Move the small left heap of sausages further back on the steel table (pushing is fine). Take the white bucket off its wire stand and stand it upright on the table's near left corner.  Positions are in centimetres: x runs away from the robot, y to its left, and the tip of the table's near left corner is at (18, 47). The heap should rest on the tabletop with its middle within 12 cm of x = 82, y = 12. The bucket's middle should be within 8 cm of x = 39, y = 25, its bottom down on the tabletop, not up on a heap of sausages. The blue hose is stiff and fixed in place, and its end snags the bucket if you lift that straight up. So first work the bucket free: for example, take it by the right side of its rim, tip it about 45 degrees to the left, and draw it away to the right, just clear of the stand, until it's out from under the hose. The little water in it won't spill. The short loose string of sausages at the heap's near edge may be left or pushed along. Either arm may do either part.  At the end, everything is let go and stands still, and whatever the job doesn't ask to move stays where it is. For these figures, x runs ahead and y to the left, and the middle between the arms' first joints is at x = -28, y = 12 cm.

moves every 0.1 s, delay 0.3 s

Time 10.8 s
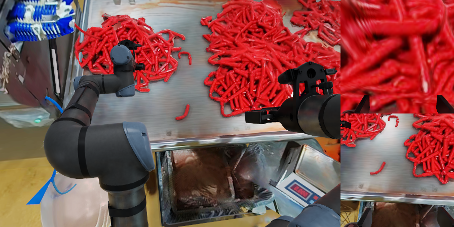C562 R572619314492587548599500516088 L467714426501586550600500499088

L501502514
L501502513
L501502512
L501502509
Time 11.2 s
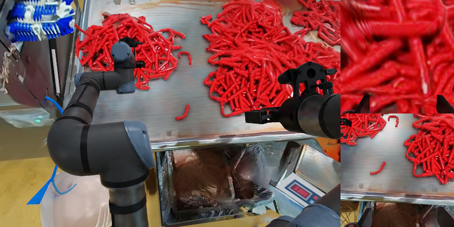C562 R572619314492587548599500516088 L467714429501586550600500499088

L501498504499501500474
L501494500499501500474
L501489497499501500474
L501483495
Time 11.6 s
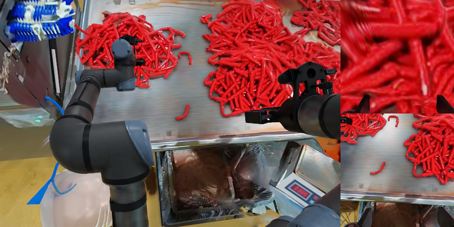C562 R572619314492587548599500516088 L467714432501586550600500499088

L502486495500500500487
L502490495
L501491497
L501494498
